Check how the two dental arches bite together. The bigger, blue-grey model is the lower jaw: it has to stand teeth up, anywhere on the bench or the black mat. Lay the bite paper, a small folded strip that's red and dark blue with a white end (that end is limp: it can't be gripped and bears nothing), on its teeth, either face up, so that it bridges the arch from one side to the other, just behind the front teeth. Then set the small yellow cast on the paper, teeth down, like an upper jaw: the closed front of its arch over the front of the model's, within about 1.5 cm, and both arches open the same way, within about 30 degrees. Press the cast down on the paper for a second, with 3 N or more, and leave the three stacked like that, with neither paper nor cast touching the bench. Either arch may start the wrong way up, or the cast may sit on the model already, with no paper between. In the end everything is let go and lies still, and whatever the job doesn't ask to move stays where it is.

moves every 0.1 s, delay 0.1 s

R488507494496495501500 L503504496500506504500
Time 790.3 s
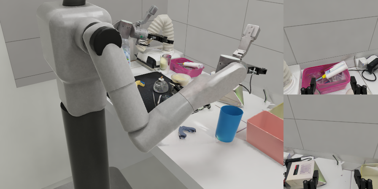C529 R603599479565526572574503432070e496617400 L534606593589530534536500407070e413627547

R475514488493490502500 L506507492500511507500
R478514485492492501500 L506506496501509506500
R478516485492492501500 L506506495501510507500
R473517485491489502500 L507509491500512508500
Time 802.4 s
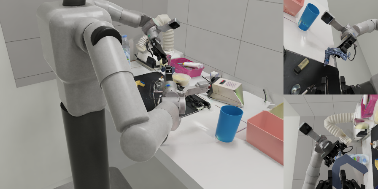C529 R523610508506486599494599514016e492598371 L519611529517535408433436463029e433562589

R494488514507507512490
R494489511506505509490
R496494506504502505490
R497494505503502505490
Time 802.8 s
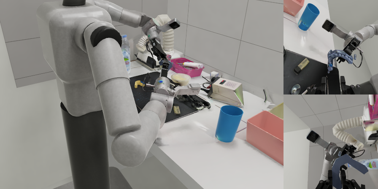C529 R522607513515481597484596522016e487605375 L519611529517535408433436463029e433562589

R498494506503503505490e486512507
R496494507503503506490e483513508
R498493506504503506490
R499493505504503505490
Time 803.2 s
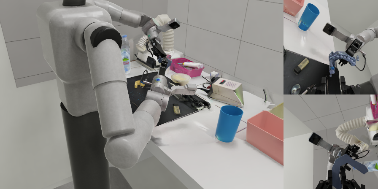C529 R521605515521478595478594526016e483608377 L519611529517535408433436463029e433562589

R498494505503503505490
R498496503502501503490
R498497501e493504503
Re494503502
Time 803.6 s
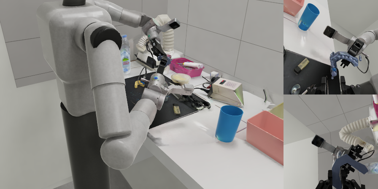C529 R521604516524477594475592529016e480610379 L519611529517535408433436463029e433562589

hold
hold
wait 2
L500502492499500501500
L500504486498500502500
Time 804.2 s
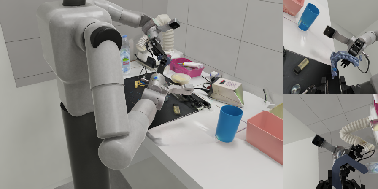C529 R521603516524477594475592529016e479611379 L519611529518534408433436463029e433562589

L499506483498501502500
L499505488
L500504490
L501503492
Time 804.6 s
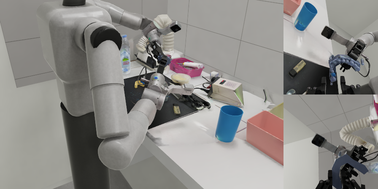C529 R521603516524477594475592529016e479611379 L519613523516533407434434465029e435563589

L501503492
L501503492
L501503492
L501502493
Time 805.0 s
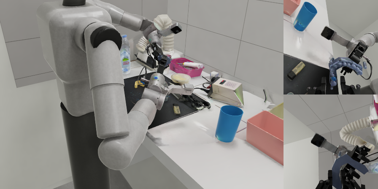C529 R521603516524477594475592529016e479611379 L519614520516533407434434465029e435564588

L501501496499500500471
L500501499499500500471
L500501500500499501482
L500500500500499501486
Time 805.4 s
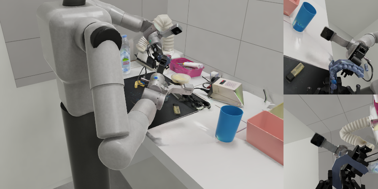C529 R521603516524477594475592529016e479611379 L519615519516532407434433465015e436565588

L500500500500500500486
L500500500500500500486
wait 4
R500501500500500500514
R500501500500500500513
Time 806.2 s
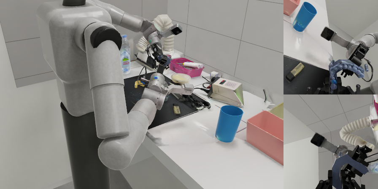C529 R521603516524477594475592529017e479611379 L519615519516532407434433465015e436565588

R500500500500500500511
hold
hold
hold
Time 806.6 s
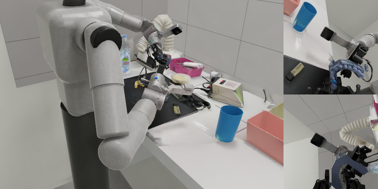C529 R521604516524477594475592529027e479610378 L519615519516532407434433465015e435565588

hold
R498506489499500499518
R497512478498500498518
R499515481494498492512 L494503509504499501490
R500512490492497487500 L488506518508499502490
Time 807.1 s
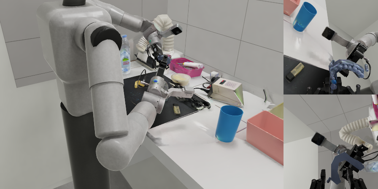C529 R520606511522478595479594526045e480607375 L519615520517534407435433464015e434563589

R503509494491496485500 L491505515513498504490
R504509495491496485500 L496503507516497505490
R506510496491496484500 L496502501517498505490
R506510497491496484500 L494504503517498505490
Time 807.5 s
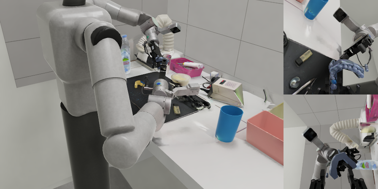C529 R521610509513486598498599514045e485602371 L516618525517554418441439448015e431558590

R506510497491497484500 L492506504517498505490
R506510497491497484500 L491508505517497505490
R505507498494498491500 L488511505517497505490e496493501
R504502499498499497500 L486513506517498505490
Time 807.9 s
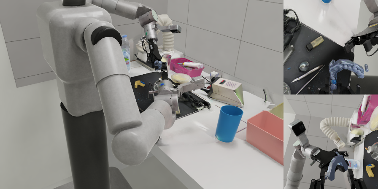C529 R522613508507495600517599504045e489599370 L513622527516574435448450430015e429553590

L484514506516498505490
L483516508516498505490
L480519509517498505490
L478522510517498505490e503482497
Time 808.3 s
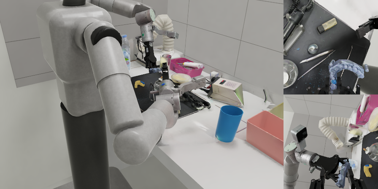C529 R523614508507495600517598503045e490599370 L506629531512589456455465418015e429550590

L475524510516498506490e504479495
L475525514517498506490
L482517508511499504490
L482518507509500503490
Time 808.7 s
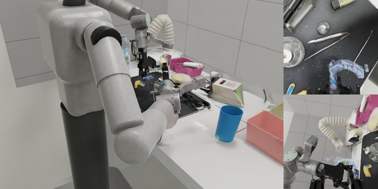C529 R523614508507496600517598503045e490599370 L497638536507596475460479411015e430545589

L480522510511499503490e509483493
L478522509511498504490e512481492
L482517511510499504490
L486514508507500503490
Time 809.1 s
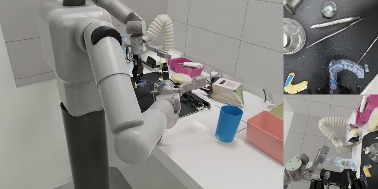C529 R523614508507496600517598503045e490599370 L490645540503599489463491408015e433541587

L488512505505500502490
L490510503504499502490
L491509503503499501490
L493508503503500501490
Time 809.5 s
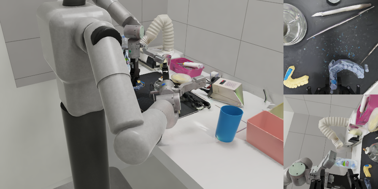C529 R523614508507496600517598503045e490599370 L487649542502600495464496407015e435541586

L493507502
L495506502502500501490
L495506503503500501490
L495506502
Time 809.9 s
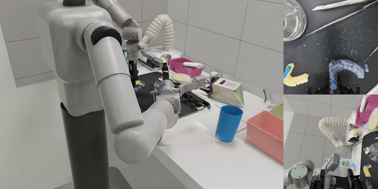C529 R523614508507496600517598503045e490599370 L485651543501600499464499407015e435541586

L496504500e500506502
L498502500e499505502
hold
hold
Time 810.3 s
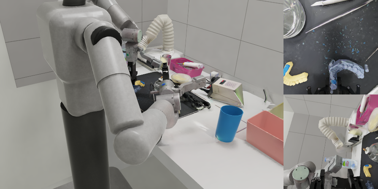C529 R523614508507496600517598503045e490599370 L484652543500600499464499407015e435542586

hold
L502502499
L505504499500500501490
L505504499
L505504498
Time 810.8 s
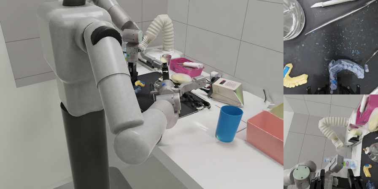C529 R523614508507496600517598503045e490599370 L485653543499600499464499407015e437543586

L505504498
L506503498
L506504498500499501490
L506504498
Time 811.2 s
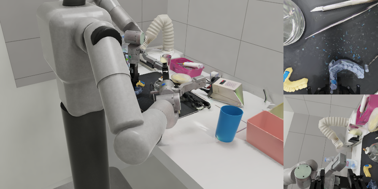C529 R523614508507496600517598503045e490599370 L486655542499600499464499407015e439544585

L506504499e505506499
L505504498499500501490e504507500
L505505498
L505505499
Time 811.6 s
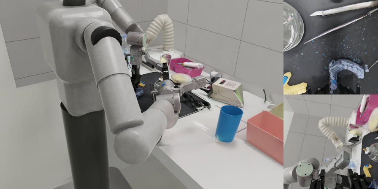C529 R523614508507496600517598503045e490599370 L488656541497600499465498406015e441546584

L504505499
L503506499
L503505499
L501505500
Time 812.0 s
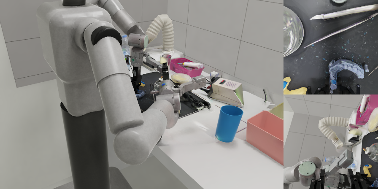C529 R523614508507496600517598503045e490599370 L489659541497600499464498407015e443547584

L501506500
L501506500
L501506500
L500505500
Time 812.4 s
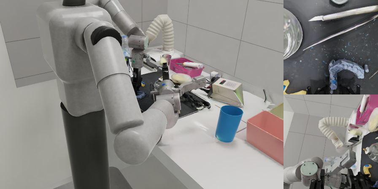C529 R523614508507496600517598503045e490599370 L489660541497600498464498407015e443548584

L500500500
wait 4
L500500500500500500515
L500500500500500500515
L500500500500500500513
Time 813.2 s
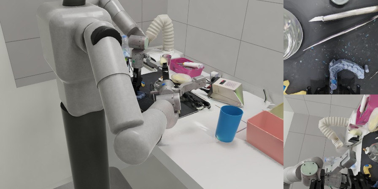C529 R523614508507496600517598503045e490599370 L489660541497600498465498407026e444548584

hold
hold
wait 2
L494484503500499501500
L489468506501498503500
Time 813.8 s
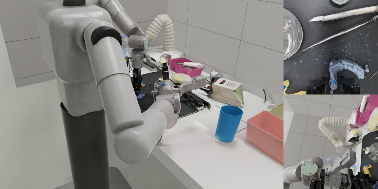C529 R523614508507496600517598503045e490599370 L488658541496600498465497406029e442546584

L483468513503497504500
L478477517503496505500
L474483517503496506500
L472491518503496505500
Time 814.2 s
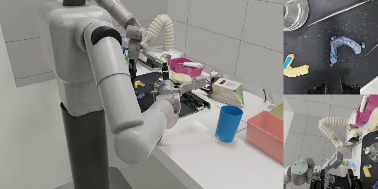C529 R523614508507496600517598503045e490599370 L479648546488599501470498405029e436539585

L470499519502496505500
L470503517502495506500
L481501511502497504500e492495501
L486504508501498503500
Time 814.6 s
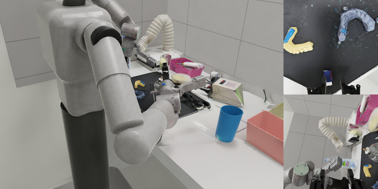C529 R523614508507496600517598503045e490599370 L469648552482598504475499403029e430537587

L487507508501497503500
L486509507501497503500
L489508506501498503500
L491506505
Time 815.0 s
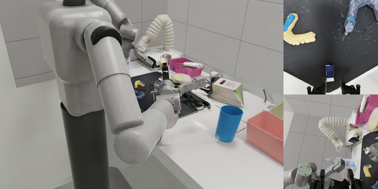C529 R523614508507496600517598503045e490599370 L464651555478597504478499402029e429537587

L493505505501499502500
L493504504
L494504504500499502500e496507503
L494504504500498502500
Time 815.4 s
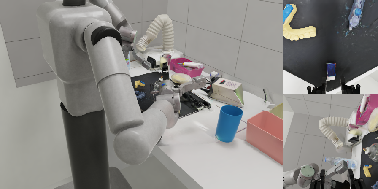C529 R523614508507496600517598503045e490599370 L461652557475597505479500402029e429539588

L495504503
L498502502
L499501502
hold
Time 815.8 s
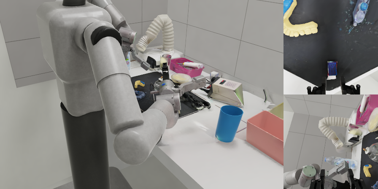C529 R523614508507496600517598503045e490599370 L460653557474597504480499402029e428540588

hold
L500504501
L500507501
L500506500
L501506500
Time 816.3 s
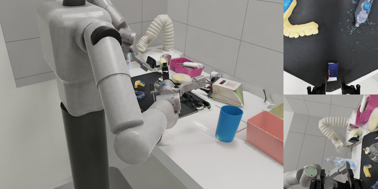C529 R523614508507496600517598503045e490599370 L460655558474596505481499402029e428541588

L502507500
L501506500
L501506499500501500500e499511503
L501507500e499512503
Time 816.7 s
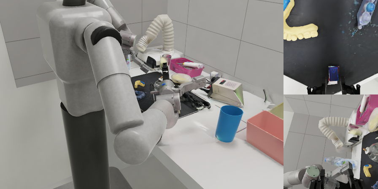C529 R523614508507496600517598503045e490599370 L460657558474596505480500402029e429543589

L501507499
L501505500
L501504500
L501504500
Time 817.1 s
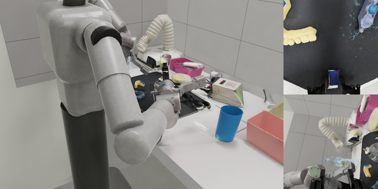C529 R523614508507496600517598503045e490599370 L460659558474596505480500402029e429546589

L502504500
L502504500
L501503499e498508502
L500500500
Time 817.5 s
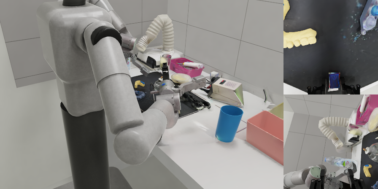C529 R523614508507496600517598503045e490599370 L460660558474596505479500402029e429547590

hold
L500499500
hold
hold
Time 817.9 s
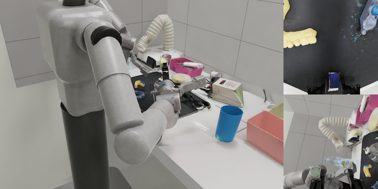C529 R523614508507496600517598503045e490599370 L460660558474596505480500402029e428548590

L500501500
L500502500
L501501500501501500485
L501501500501500500485
L500501501500500500490
L499500501500500500495
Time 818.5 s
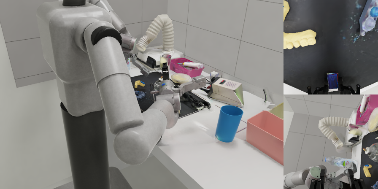C529 R523614508507496600517598503045e490599370 L460661558474596506479500402018e429548590

hold
hold
L503488498500503500506
L507476496500507500500
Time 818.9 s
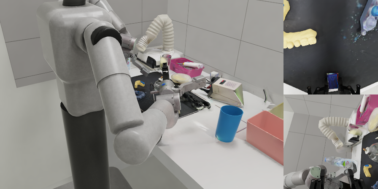C529 R523614508507496600517598503045e490599370 L460659558474596506478500402018e429547590

L514476495500513499500
L517481493500518499500
L519486490500519500500
L521489487499519500500e529477483
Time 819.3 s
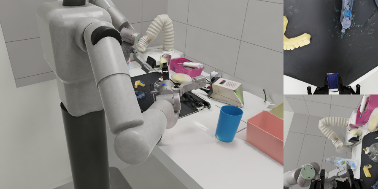C529 R523614508507496600517598503045e490599370 L465652555476596511458499409018e433543587

L521492491500520499500
L518494494501519499500
L516496491501519500500e524485482
L518497490501519500500e524486481
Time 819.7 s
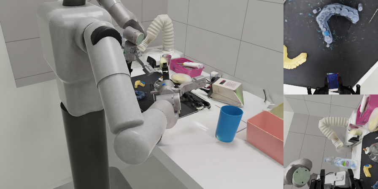C529 R523614508507496600517598503045e490599370 L473650551480597517434500425018e442537581

L520498491501519501500
L521499491500519500500
L521499488499519500500
L519498489500519500500e522481472
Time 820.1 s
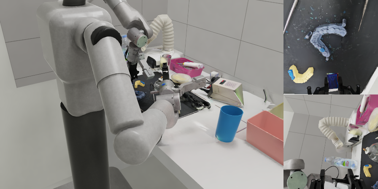C529 R523614508507496600517598503045e490599370 L481649547485597521416499446018e451532573

L519498492501517500500e519481472
L517498495502514500500
L514498495501511500500
L508499497500507500500
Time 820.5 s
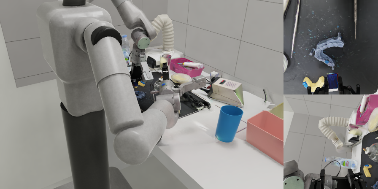C529 R523614508507496600517598503045e490599370 L487649543490596524407499464018e457528565

L507499498500505500500
L506499498500506500500
L507498497501507500500
L507498498501506500500e501504501
